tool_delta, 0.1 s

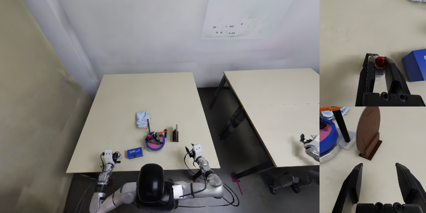R 205 938 352, -35 36 86, 93 1 37, 48. L -349 989 319, 2 56 83, 100 -2 -1, 16. Camera 1072, -1 79 62, 100 2 0

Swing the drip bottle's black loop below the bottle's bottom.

R500500500500500500501 L506495499482502513484
